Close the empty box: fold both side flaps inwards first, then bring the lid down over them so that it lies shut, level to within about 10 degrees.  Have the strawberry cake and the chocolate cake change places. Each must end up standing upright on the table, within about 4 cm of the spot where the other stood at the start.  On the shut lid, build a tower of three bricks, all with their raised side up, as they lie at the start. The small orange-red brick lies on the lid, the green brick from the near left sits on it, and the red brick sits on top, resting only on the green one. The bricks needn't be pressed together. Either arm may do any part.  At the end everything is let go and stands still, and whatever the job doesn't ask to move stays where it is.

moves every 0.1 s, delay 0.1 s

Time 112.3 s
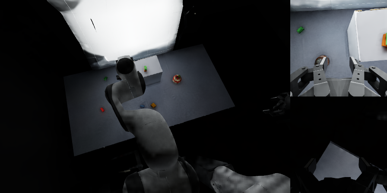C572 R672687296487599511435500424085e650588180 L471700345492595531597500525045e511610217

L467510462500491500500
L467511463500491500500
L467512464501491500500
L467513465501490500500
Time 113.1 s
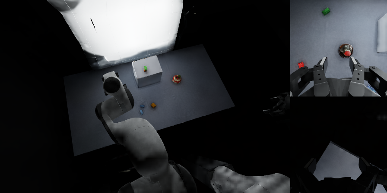C572 R672687296487599511435500424085e650588180 L451711327485595528591502541045e507606213

L469518470502490499500
L469519470502490499500
L468519472502491499500
L468520473502491499500
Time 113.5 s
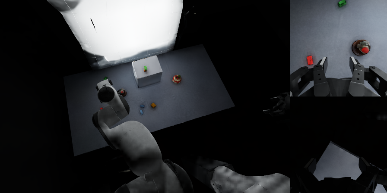C572 R672687296487599511435500424085e650588180 L440719317482595527586502551045e504606213

L468522475502492500500
L468524476502492500500
L467526476502493501500
L473520482502495501500
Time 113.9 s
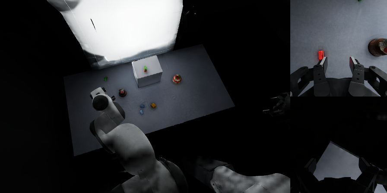C572 R672687296487599511435500424085e650588180 L431727308480595526581501559045e501607214

L474522484502495501500
L476523486502496501500
L481518491502497500500
L483520495
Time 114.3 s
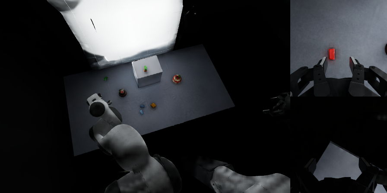C572 R672687296487599511435500424085e650588180 L425734303478594525577501563045e498610216

L486520499
L488519502502500501500
L489514505
L490512507
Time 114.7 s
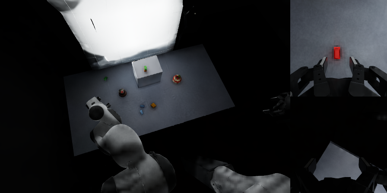C572 R672687296487599511435500424085e650588180 L423740301478594525576500565045e495613218

L490510509
L490509510
L490508509
L490508509
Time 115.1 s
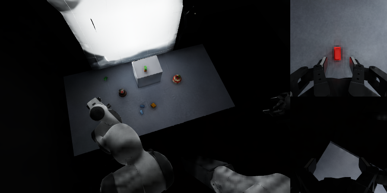C572 R672687296487599511435500424085e650588180 L423743301478594525576500565045e494615220

L490509508
L490508508
L491506508
L491503507
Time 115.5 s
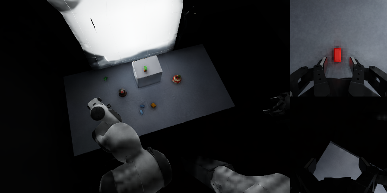C572 R672687296487599511435500424085e650588180 L422745302478594525576500565045e493616221

L492500507
L492499507
L492498507
L492499506
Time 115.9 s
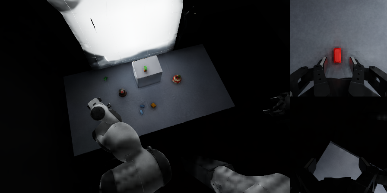C572 R672687296487599511435500424085e650588180 L422746302478594525576500565045e493617221

L493500505
L495501503
L498501502
hold
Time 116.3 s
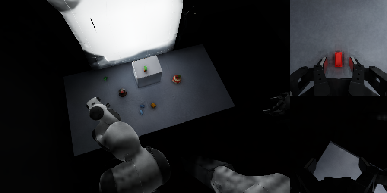C572 R672687296487599511435500424085e650588180 L420746303478594526577500564045e492618222

hold
hold
hold
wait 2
L500499499499499500460
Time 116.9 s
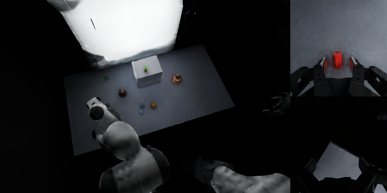C572 R672687296487599511435500424085e650588180 L420746304478594527577500564045e492618222

L500499499499499500460
L500499499499499500460
L500499499499499500469
L500499499499499500479
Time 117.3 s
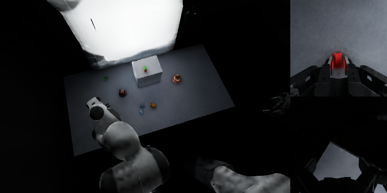C572 R672687296487599511435500424085e650588180 L420746304478594527577500564015e492618222

L500499499499499500485
L501500499499499500485
L501501499499499499485
L501501499
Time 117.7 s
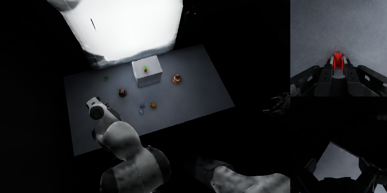C572 R672687296487599511435500424085e650588180 L420746304477594526577501564015e493618222

hold
hold
hold
L501486501
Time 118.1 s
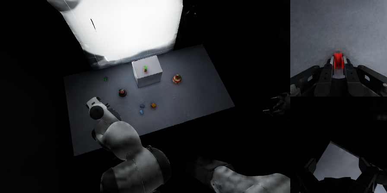C572 R672687296487599511435500424085e650588180 L420746303478594526576500565015e493618222

L502472502
L516459511500504500490
L531450519500508499490
L546449527500511498490
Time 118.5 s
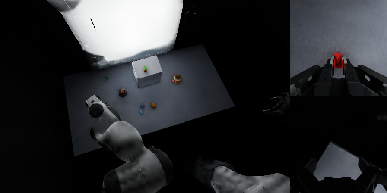C572 R672687296487599511435500424085e650588180 L422738307477594525578502562015e497615221

L553452529500512498490
L555456530500512498490
L553459529500512498490
L551461529500512499490
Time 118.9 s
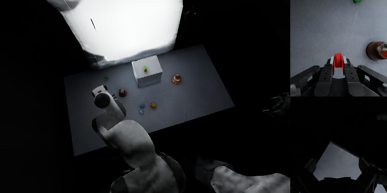C572 R672687296487599511435500424085e650588180 L438725318482594528585501552015e503610217

L550460529499512499490
L548460529499512499490
L548460530500512499490
L546461530500512499490
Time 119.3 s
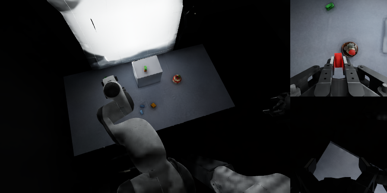C572 R672687296487599511435500424085e650588180 L454714328486595529591501541015e508607214

L546462530500512499490
L547461531500512499490
L549461533501513499490
L546465531501512499490
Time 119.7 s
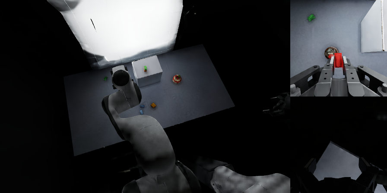C572 R672687296487599511435500424085e650588180 L468703338489595531596501530015e511607213

L542469529501511499490
L537474526501510499490
L535478527501510499490
L535482528501510500490
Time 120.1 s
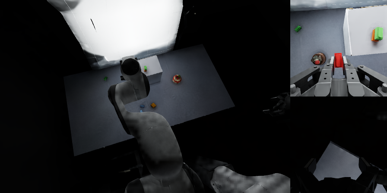C572 R672687296487599511435500424085e650588180 L480694345493594532598500520015e513607214

L535484530501510500490
L536487532501510500490
L536490532501510500490
L532492531501510500490
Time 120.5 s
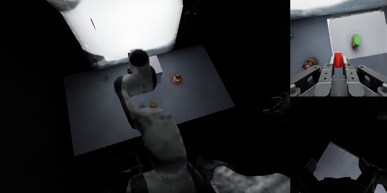C572 R672687296487599511435500424085e650588180 L492689352496594533599500513015e514610216

L522495524501508500490
L516502522501507500490
L511506520501506500490
L509509518501506500490
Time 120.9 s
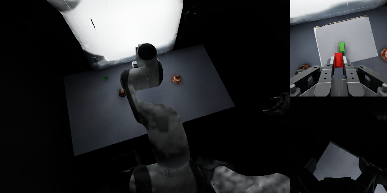C572 R672687296487599511435500424085e650588180 L498689358497594533600501508015e515614220

L506511515501505500490
L503511512501505499490
L500509510501504499490
L499508510501504498490
